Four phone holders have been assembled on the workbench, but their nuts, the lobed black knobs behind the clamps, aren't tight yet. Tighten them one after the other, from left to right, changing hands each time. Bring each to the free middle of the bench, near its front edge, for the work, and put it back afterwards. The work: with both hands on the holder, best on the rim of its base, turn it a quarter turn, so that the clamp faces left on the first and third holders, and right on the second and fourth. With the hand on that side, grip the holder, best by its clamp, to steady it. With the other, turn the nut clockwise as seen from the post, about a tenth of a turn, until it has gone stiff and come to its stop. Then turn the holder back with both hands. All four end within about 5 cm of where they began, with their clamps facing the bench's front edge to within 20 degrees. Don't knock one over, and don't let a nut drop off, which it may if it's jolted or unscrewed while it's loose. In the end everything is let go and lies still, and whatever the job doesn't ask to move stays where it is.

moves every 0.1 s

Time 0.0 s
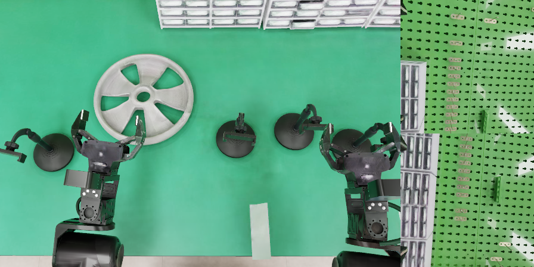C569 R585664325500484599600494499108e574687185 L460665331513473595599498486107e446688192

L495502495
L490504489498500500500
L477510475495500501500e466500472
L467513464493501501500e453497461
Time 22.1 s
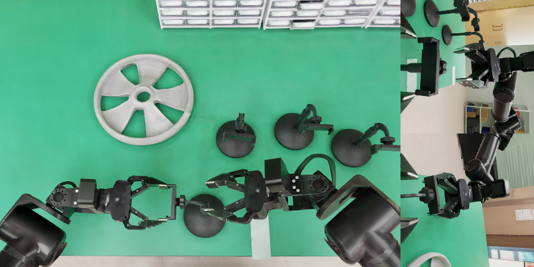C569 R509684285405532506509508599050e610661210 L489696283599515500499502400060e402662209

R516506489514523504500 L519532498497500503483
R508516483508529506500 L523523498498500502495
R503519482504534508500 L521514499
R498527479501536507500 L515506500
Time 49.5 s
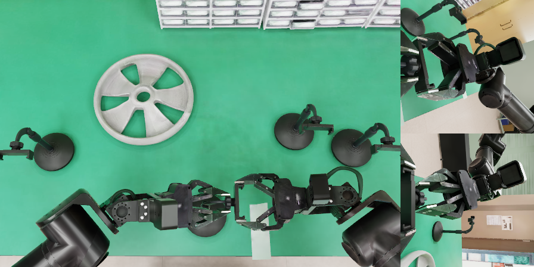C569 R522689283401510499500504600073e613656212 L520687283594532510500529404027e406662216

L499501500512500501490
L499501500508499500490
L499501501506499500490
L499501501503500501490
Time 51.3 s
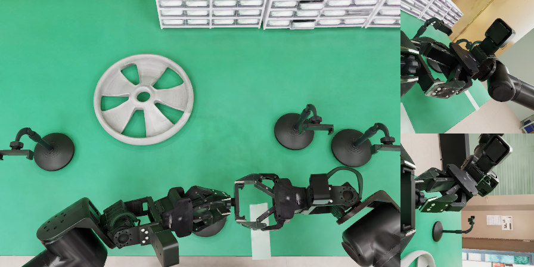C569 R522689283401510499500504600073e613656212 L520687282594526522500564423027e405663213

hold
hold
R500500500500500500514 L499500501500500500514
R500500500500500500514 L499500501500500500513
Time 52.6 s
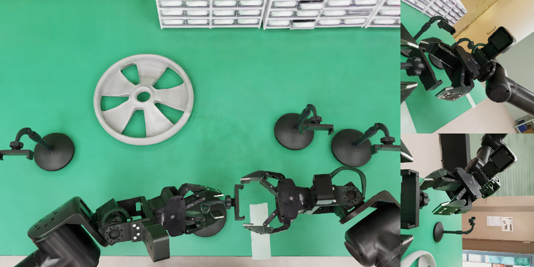C569 R524690283401511499499503600091e613656212 L515686282594528519501554416044e402660212

R510518501501500497461 L476492499475500499508
R505527501502500496460 L475489500469501499500
R492530499502500497465 L477491502471496498500
R483532498501500497485 L482493503475491497500
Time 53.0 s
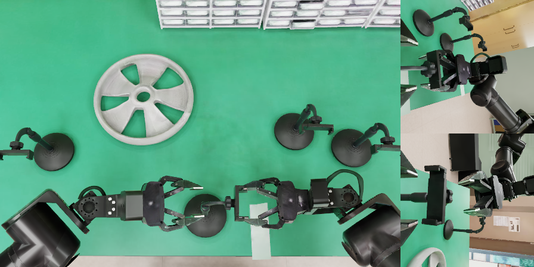C569 R526698283401515499499500600055e611658212 L506683282594531509503519402048e398656212

R478524498 L489502497483482494500
R479515499 L493508494491475493500
R485508499 L498518484496471492500
R490505498 L500520484500467492500
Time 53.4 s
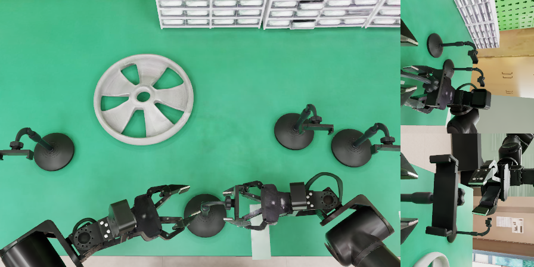C569 R517705283401517499499500600051e605662214 L502685283587523545545503411048e393657200

R495503499 L504528480501466493500
R498501499 L506532481501465495500e523539460
L512538480499465496500e540548461
L513541482498464497500
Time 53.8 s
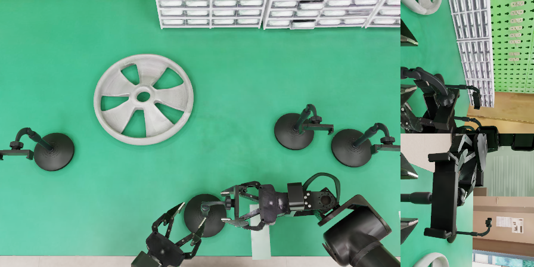C569 R517705283401517499499500600051e604662214 L503697279551515584585503448048e404672185

L515544485497464498500
L516546487497464498500
L516540490498468499500
L515536491498473499500
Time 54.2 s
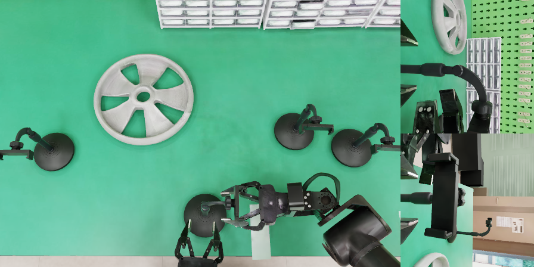C569 R517705283401517499499500600051e604662214 L506713276504516599600501495048e431687175

L510524495498482499500
L509517496498490499500
L504507499500495500500
L502502500e502500505
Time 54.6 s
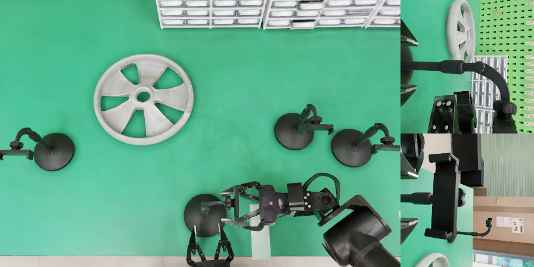C569 R517706283401517499499500600051e604662214 L509718275490517598600500510048e444689174

Le497500505
L502498500
L502499499
hold
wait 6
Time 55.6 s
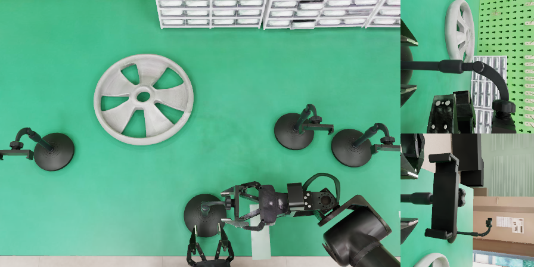C569 R517706283401517499499500600051e604662214 L509718275491517598600500510048e443689175

R495501500500500499500 L499501505
R491502500 L499502509500501500500
R481502499500501500500 L498503518500502500500
R473503499501502500500 L496504525500502500500e495499522
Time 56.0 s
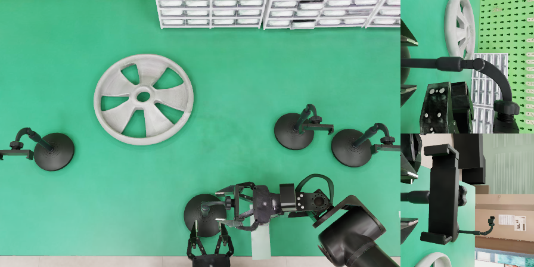C569 R513707283402518501501500600051e604663215 L509719278493518598600500507048e443689177

R473503498 L495504526e496499524
R476503498 L497502523
R484502500 L500503513
R490501500 L499502508
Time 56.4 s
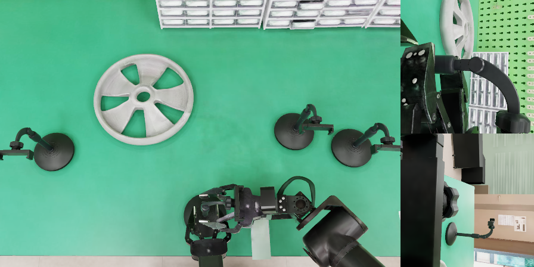C569 R504708282402518501501500600051e599665216 L508720286493517598600500507048e443689185

R497500502500501500460 L499502504500500500460e496499508
R499499501500501500460 L499500503500500500460e496499507
R499499500500500500468 L500500501500501501468
R500500500500500500487 L500501500499501501488
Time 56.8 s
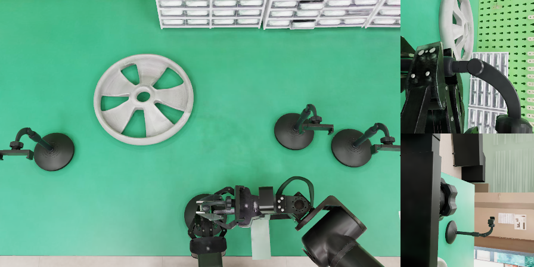C569 R503708283402518502502500600016e599665216 L508720287493517598600500507016e442689186

R500500500500499500492 L500501500500500500491
R499500500500499500492 L500501500500500500491
R499500500500500500492 L500502500500500500491
R500499500 L500500500
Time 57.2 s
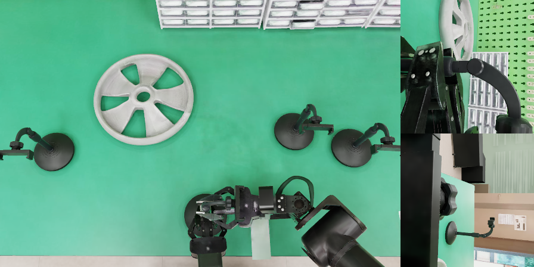C569 R503708283402518502502500600016e600665216 L508720287493517598600500507016e442688187

R500498500 L500499500
R500497501500506500490 L501498500499506500490
R499495501500511500490 L501496500500512500490
R500495501500519501490 L502496499501520500490e460490508
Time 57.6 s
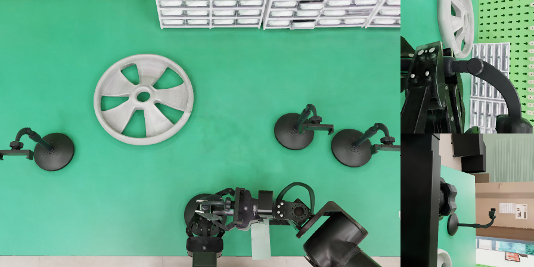C569 R503708284403519514515500599016e603664213 L508720287506518598600499494016e435687187

R501495502501526501490 L504496498501527500490e453486511
R502495502501530501490 L505496498501531501490
R502495501500532501490 L505496497501532500490
R502495501500532501490e501515469 L504496497501533500490
